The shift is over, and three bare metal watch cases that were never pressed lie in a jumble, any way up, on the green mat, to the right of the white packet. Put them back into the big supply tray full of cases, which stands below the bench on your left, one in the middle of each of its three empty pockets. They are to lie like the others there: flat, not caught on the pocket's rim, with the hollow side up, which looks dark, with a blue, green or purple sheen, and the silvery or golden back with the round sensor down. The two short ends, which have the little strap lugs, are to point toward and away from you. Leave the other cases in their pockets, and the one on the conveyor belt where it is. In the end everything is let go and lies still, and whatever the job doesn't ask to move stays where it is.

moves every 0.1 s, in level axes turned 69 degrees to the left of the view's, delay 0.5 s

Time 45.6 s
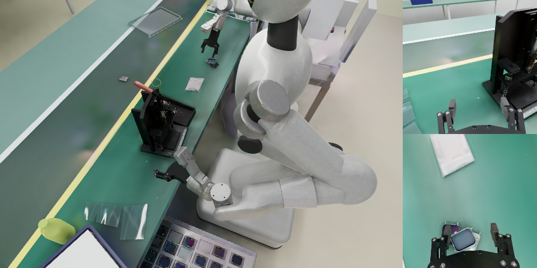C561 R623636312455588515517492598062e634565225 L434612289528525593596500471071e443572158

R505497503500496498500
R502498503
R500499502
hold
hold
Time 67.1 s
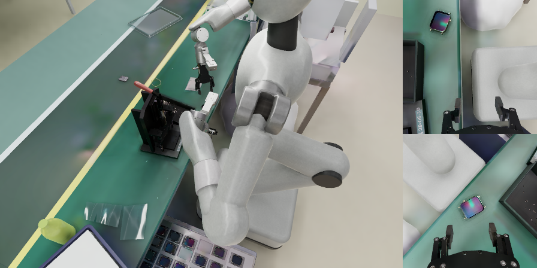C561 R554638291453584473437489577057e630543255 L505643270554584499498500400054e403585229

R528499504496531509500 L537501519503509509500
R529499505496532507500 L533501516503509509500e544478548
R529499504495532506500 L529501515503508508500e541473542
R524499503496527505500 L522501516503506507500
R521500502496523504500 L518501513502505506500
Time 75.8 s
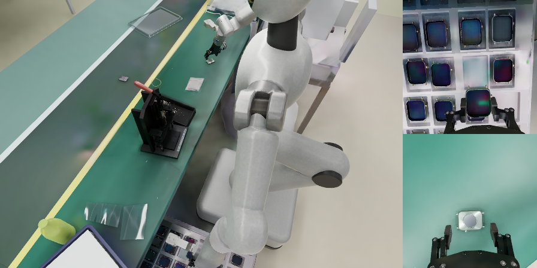C561 R632646311525591534579501439061e639540227 L387725246500597524600500498038e403586214

R501506501 L499510501
R501502501 L500509501
L500505502
L500501501
L498500500
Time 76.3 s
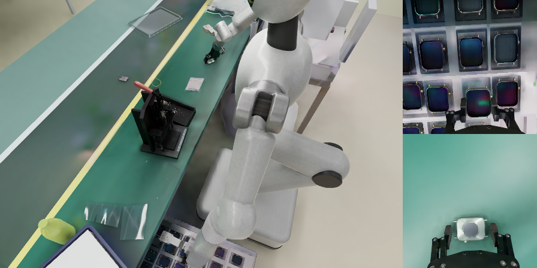C561 R632654312525591533579501439061e639542231 L387732253500597525600500498038e411594221

hold
hold
hold
hold
hold
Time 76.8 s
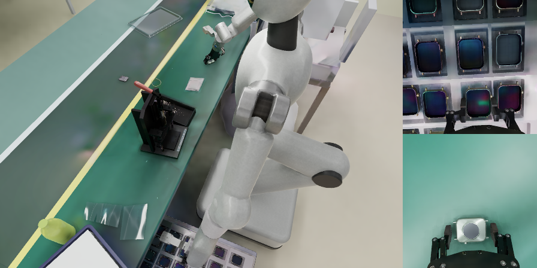C561 R632654312525591533579500439061e638542232 L387735253500597525600500498038e417599224

hold
R501500501500501499473 L500499500500501500514
R501500501500501499473 L500500500500501500507
R500500501500500500482
R499501501500500501489
R499501501500500501489
R500501500500500500489
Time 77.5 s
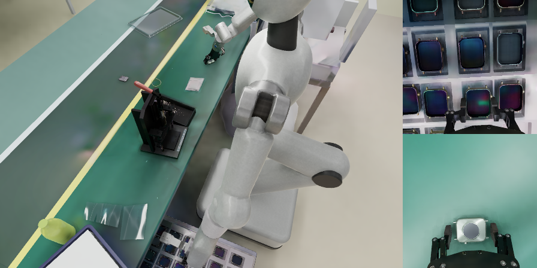C561 R633654312526591533579500438053e638542232 L387735254500597525600500498040e417599224

R500491500 L501489500
R500480500 L501478500
R492466500502499504490 L498468481
R483459499504499508490 L503465467499499500500
R469465496506498516490 L511461455501502499500
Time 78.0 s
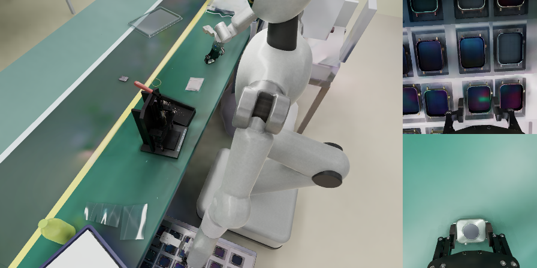C561 R633654312526591533579500438046e639542231 L387735253500597524600500498045e414596222

R457475493508496521490 L518457454503506498500
R455481490508496522490 L526452467506511497510
R454482489507495523490 L532446486510516496510
R454483489506495523490 L536445496511519496507
R455483488506496522490 L536446498511519496500e487459508
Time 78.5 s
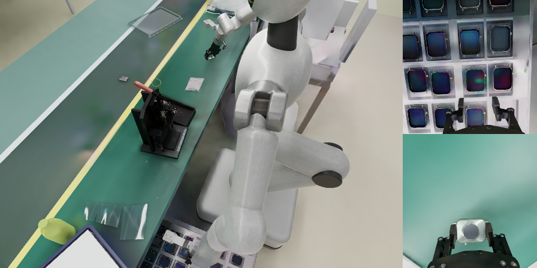C561 R623640310511592537580513442046e639538221 L389719245500596527600500497045e398578213

R454484488507496522490 L537447503511519495500e490463512
R453486488506495523490e499492496 L536447504511518495500
R453487487506495523490e500493504 L536447508511518494500
R453491485505495522490 L537449509510518493500
R452492485505494522490 L537450513510518492500
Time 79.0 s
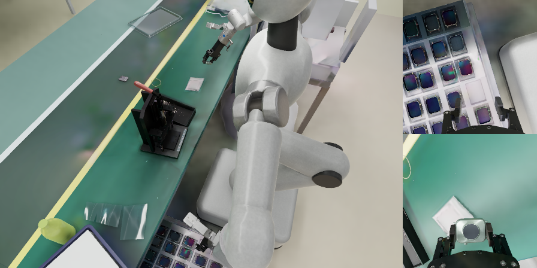C561 R600632306472584547572550453046e639535209 L404694239514590541596498472054e388557210

R451490487506494523490 L538451515510518491500
R452491488505495523490 L538452518510517491500
R451493488505494522490 L538452520510516490500
R450494487506493522490 L539453524509516490500
R449494487506493523490 L541454524509517490500
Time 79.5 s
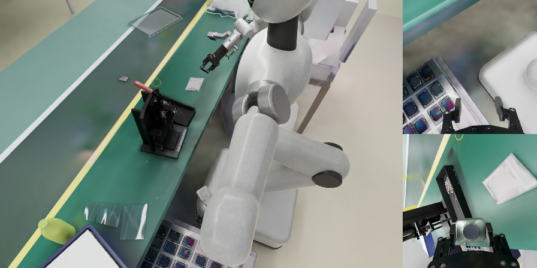C561 R574623300436556552546582468046e638534209 L425666245541576550580497440054e384540220

R449495486505493523490 L544456526509516490500
R448495486505493522490 L546459526507515491500
R448495485506494522490e479552537 L548462527506514491500
R447495485506494523490e473558527 L550464527506513491500
R454498486504494521490 L552468528505511492500
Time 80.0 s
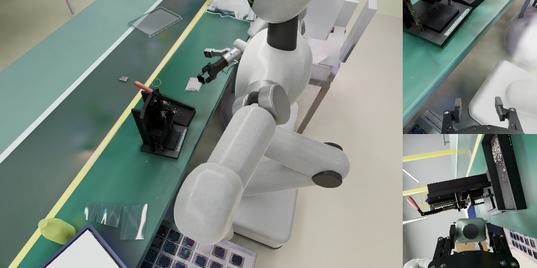C561 R546615294414512549504599484046e638544227 L448639255571556544554497416054e386527231

R459498488503495517490 L554469529504511492500
R470497493503497512490e479536501 L555469529504511491500
R479497495502497509490e485529492 L554469529504510491500
R491502498500500504490 L547470529503506491500e516611444
R496502499 L546468532504505490500e526593484
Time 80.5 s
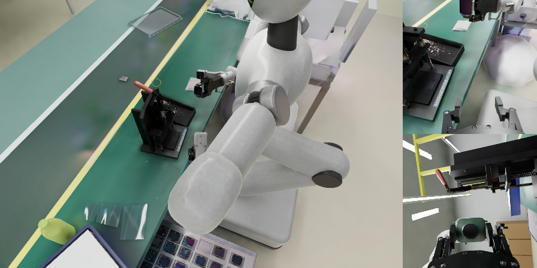C561 R522610288413470538465593494046e629565244 L474620268587540528531498405054e387529230

L534475524504505493500
Re501505488 L521485517503503496500
Re501505488 L510494509
R502503500 L503498504
hold
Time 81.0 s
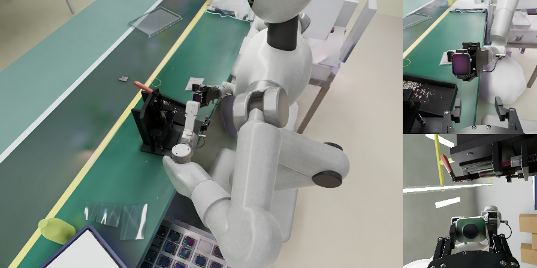C561 R513609285416457534453588495046e621579246 L499608279596527512513498401054e388560213

hold
hold
hold
hold
hold
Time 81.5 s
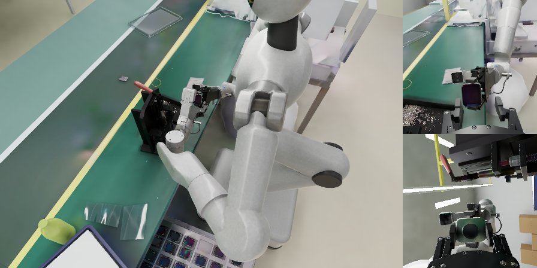C561 R513609285417457535453588495046e621580244 L505604283597523510510501401054e393573216

hold
hold
L506504503
L512508507500499501500
L517508507
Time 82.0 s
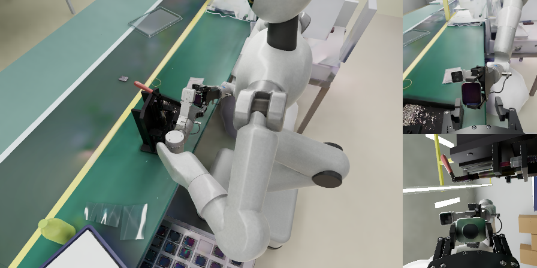C561 R513609286416457534453588496046e621580243 L505604283597523510510500401054e394574216

L518508507
L515507504
L512505503
L506503502
hold
L500500501500499501473
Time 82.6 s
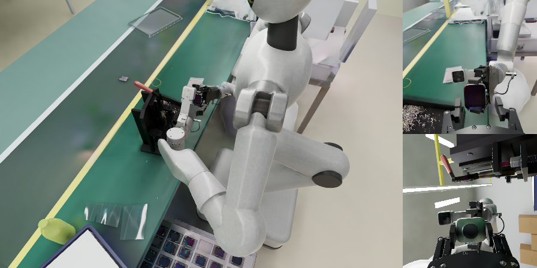C561 R513609286416457534453588496046e621580243 L511608286596525511511500401054e397579218

L500500500500500501473
L500499499500500500483
L500499499500500500490
L500499499500500500490
L500499499500500500490
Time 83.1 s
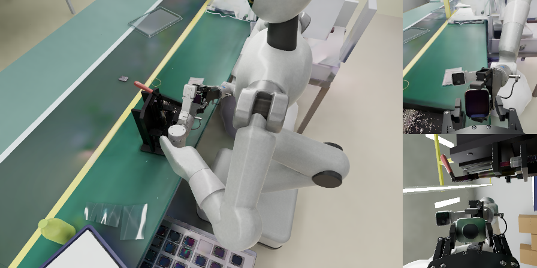C561 R513609286416457534453588496046e621580243 L514609287596525511511500401050e400583219

R500500501500500500514
R500501501500500500512
R500500501500500500509
R500499500
hold
hold
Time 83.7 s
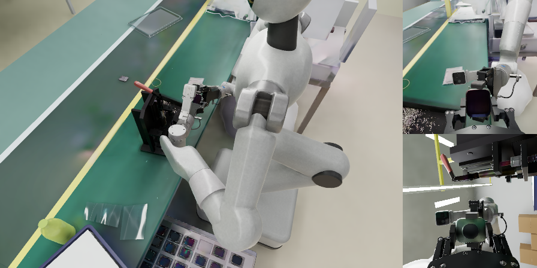C561 R513609286416457534453588496048e621580243 L514609287596525511511500401038e400583219

hold
R506503500 L490495499
R513507501 L481490498
R524509503 L465491494500499502490
R532507504e510494483 L454493488500497503490
R533501505e513491480 L447511479499493506490
R533497505 L446528471497491508490
R524496503 L447536464494491509490e499458457
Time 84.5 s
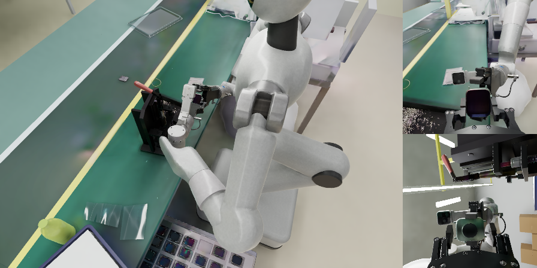C561 R514609286417456534452588496057e622579243 L511607286596524511512500401038e397578219

R517496502 L445539458493492510490e523514404
R508497501 L431539463496485510490e539543357
R503499501e501502490 L417543464496481512490e552554330
Re500504489 L409550461495478514490e565565312
R501502498 L407555459494475515490e578575301
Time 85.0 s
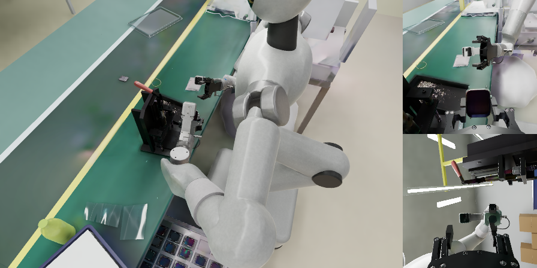C561 R529610288416457534453588495057e626576237 L489609279593530521522501402038e385544218

R500502498 L409560457492473515490e589585296
L413565456491472515490e600594295
L419570456489470516490e610602299
Re500504491 L426575456488469516490e619609308
Re500504490 L436579458487468514490e625615323
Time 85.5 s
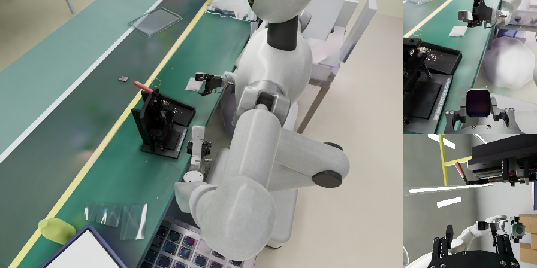C561 R532608289416457534453588496057e628575235 L470623267586542529532498405038e385529219

R500502499 L445576459486473514490e631614333
L461561463485483511490e642609320
L469554470487484508490e654606296
L472556469487483507490e662604277
L467566465485478508490e667606268
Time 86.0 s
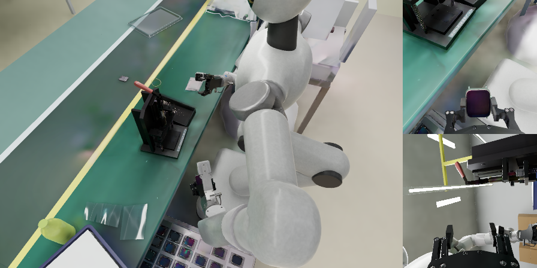C561 R532609288416457534453588496057e628575233 L434652252554567552571498429038e387531207

Re499504490 L465578456481473508490e672611267
Re499504489 L464585449479469508490e676614271
L462589445477465508490e680615282
L455592440476462508490e682616301
L449588440477461509490e680612325
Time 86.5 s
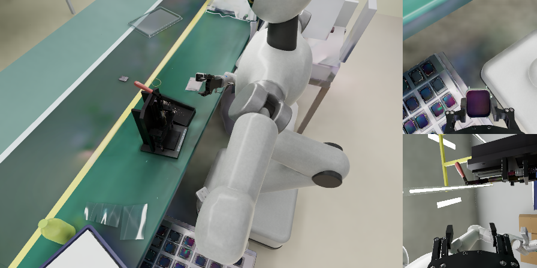C561 R532609288416457534453588496057e627576232 L420673243532581549585498447038e385544220

L437584437477460511490e674607356
L429570436479464511490e660593388
Re499504491 L427558430480467510490e640577422
Re499503491 L435543420480470508490e615555447
L454531415481473505490e584535468
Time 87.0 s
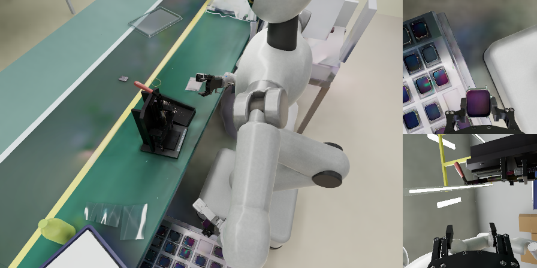C561 R532609288416457534453588495057e627577230 L419700238520590540594494466038e392564207

L479519431487481501490e549517484
L497505476497492499490
L498499503
hold
L501501502
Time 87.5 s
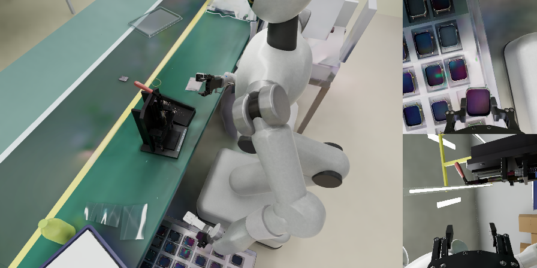C561 R532609288416457534453588495057e627578228 L403721229501596527600501492038e422588181

hold
hold
hold
hold
hold
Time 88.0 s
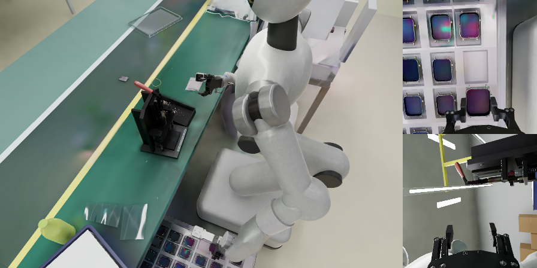C561 R532609288416457534453588496057e627578228 L402722223500597524600500499038e432591178

hold
L500503505
L500506511
L500510520
L499513524
L498515522
L498516515
L498514507
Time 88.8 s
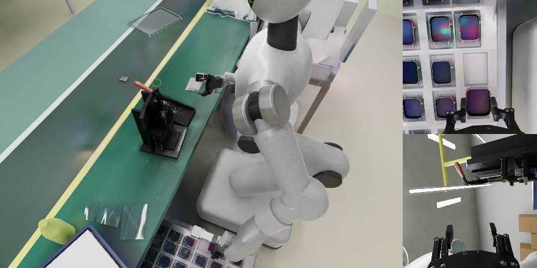C561 R532609288416457534453588496057e627578228 L403724225500597525600500500038e432593180

L498511503
L498510501
L498509501
L498505501
L498501500
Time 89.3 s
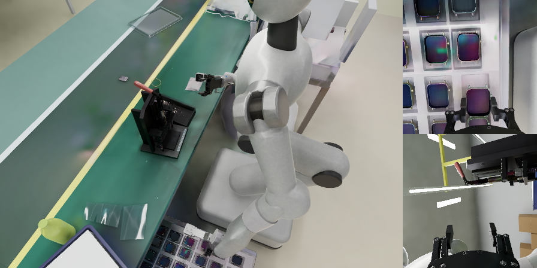C561 R532609288416457534453588496057e627578228 L403731233501597525600499499038e432598189

hold
hold
hold
hold
hold
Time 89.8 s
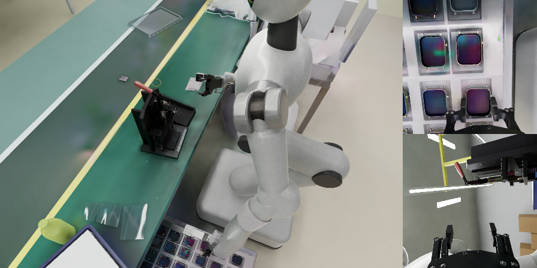C561 R532609288416457534453588496057e627578228 L403735233501597525600499500038e432601194

L499500500500500501514
L499500500500500501507
hold
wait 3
L501492500
L500484500
